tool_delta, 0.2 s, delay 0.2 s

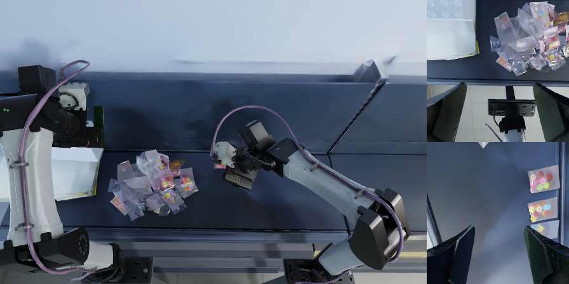R 87 759 353, -54 83 16, 15 -9 98, 64. L -326 586 360, -2 88 47, 100 2 1, 87. Camera 898, 2 85 53, 100 -2 0

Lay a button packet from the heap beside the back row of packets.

R544488561519513465499
